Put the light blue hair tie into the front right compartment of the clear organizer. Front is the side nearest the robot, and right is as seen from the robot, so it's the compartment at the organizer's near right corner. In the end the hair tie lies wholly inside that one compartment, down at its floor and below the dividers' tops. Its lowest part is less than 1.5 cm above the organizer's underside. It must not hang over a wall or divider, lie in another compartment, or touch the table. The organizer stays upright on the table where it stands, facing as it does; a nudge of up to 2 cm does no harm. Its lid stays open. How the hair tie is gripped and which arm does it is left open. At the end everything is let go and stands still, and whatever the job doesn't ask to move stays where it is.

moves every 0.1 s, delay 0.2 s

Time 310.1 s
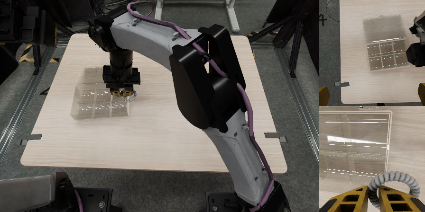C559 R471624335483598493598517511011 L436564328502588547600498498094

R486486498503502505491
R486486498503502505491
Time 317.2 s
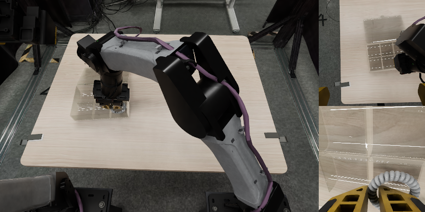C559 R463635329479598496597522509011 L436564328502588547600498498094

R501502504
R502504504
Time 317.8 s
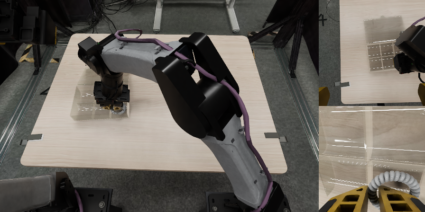C559 R462635329478597497597523509011 L436564328502588547600498498094

R503503503
R503503502
R503503502
R503503502
R502502501
R501502500
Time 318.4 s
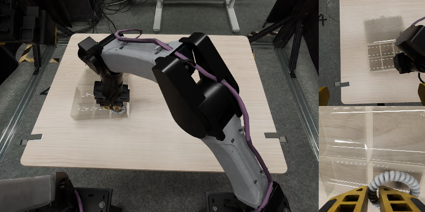C559 R462635330478597497597522509011 L436564328502588547600498498094

R501502499
R501502500
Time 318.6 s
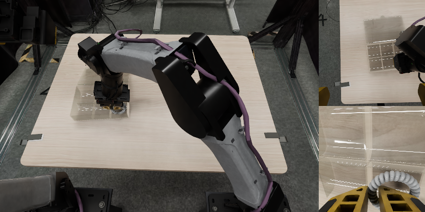C559 R463635330478597497597522509011 L436564328502588547600498498094

R501502500
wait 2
R500501499499500499514
R500501499499500499512
R500501500499500499510
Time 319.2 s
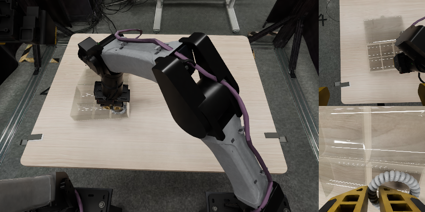C559 R463635330478598497597522509012 L436564328502588547600498498094

hold
hold
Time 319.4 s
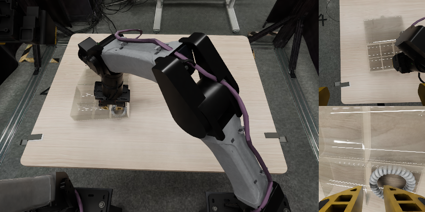C559 R463636330479598497597521508022 L436564328502588547600498498094

hold
R498494500
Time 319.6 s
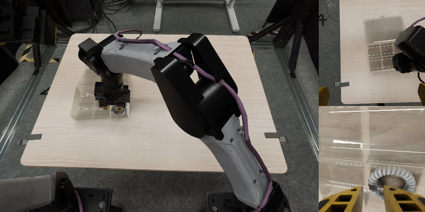C559 R463636330479598496597521508022 L436564328502588547600498498094

R498490500
R496481500
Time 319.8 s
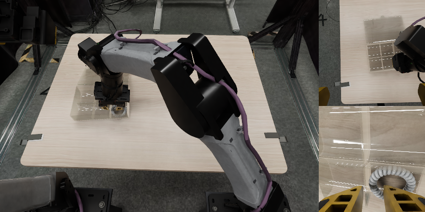C559 R463635330479598496597521508022 L436564328502588547600498498094

R496474500
R495464500500500495500
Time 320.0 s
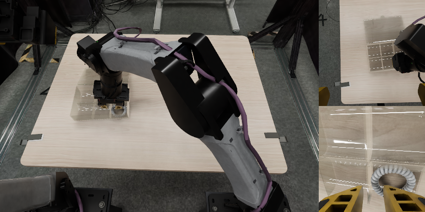C559 R462633330479598497597522508022 L436564328502588547600498498094

R496459499499499490500
R499463498500499490540
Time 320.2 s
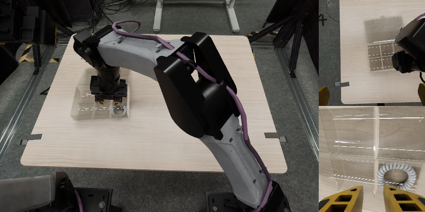C559 R460627332478597498597522508022 L436564328502588547600498498094

R505472491500499490540
R513484487499500490540
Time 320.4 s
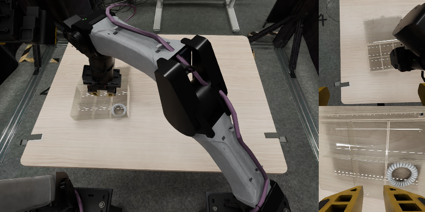C559 R456618336477597502597522509039 L436564328502588547600498498094

R512490491499500492534
R508497493499500495525
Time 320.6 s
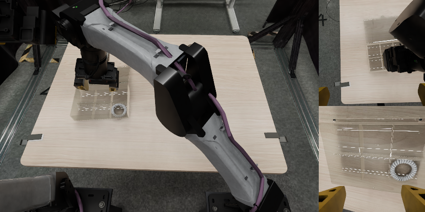C559 R457614334481598503598519510069 L436564328502588547600498498094

R505501494499500496509
R503503495
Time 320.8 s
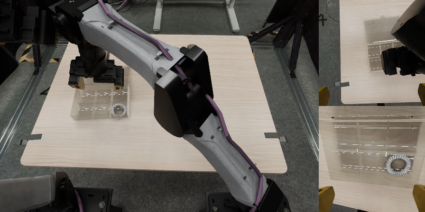C559 R458612334483599503598517509093 L436564328502588547600498498094

R502503496
R500503497
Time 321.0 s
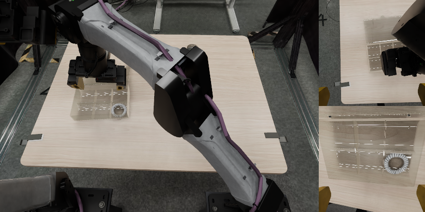C559 R459612333484599502598515509094 L436564328502588547600498498094

R499502497
R499502497
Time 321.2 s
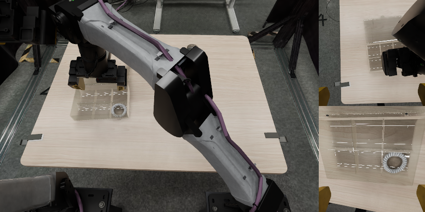C559 R459612333485599502599515509094 L436564328502588547600498498094

R499502498
hold
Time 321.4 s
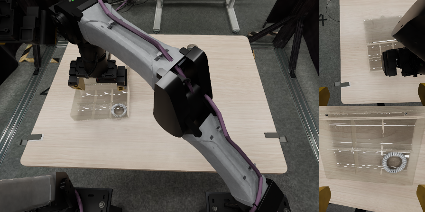C559 R459613333486599502599514509094 L436564328502588547600498498094

hold
hold
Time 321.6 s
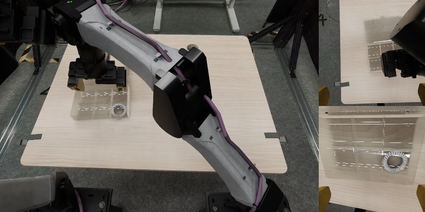C559 R459613332486599502599514509094 L436564328502588547600498498094

hold
hold
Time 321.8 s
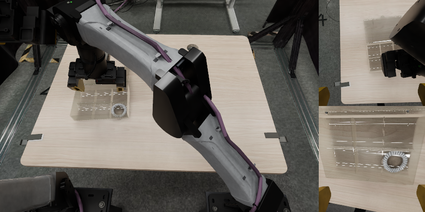C559 R459613332486599502599514509094 L436564328502588547600498498094

hold
hold
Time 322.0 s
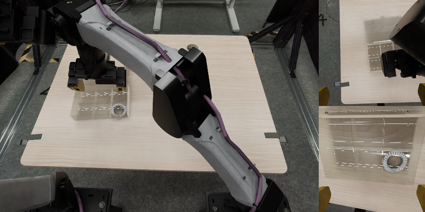C559 R459613332486599502599514509094 L436564328502588547600498498094

hold
hold
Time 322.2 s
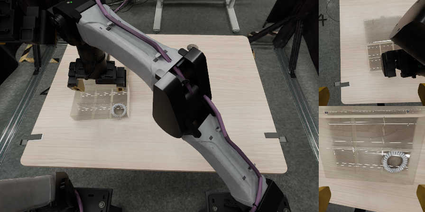C559 R459613332486599502599514509094 L436564328502588547600498498094

hold
hold
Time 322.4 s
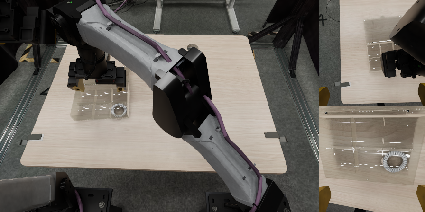C559 R459613332486599502599514509094 L436564328502588547600498498094

hold
hold
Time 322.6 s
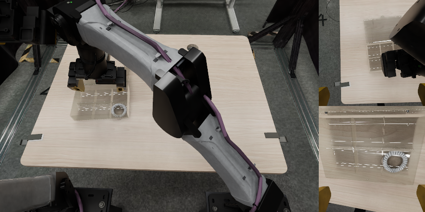C559 R459613332486599502599514509094 L436564328502588547600498498094

hold
hold
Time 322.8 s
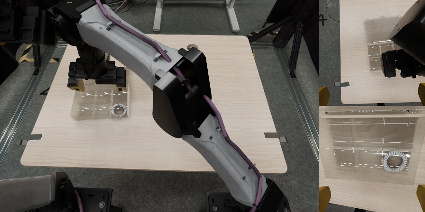C559 R459613332486599502599514509094 L436564328502588547600498498094

done
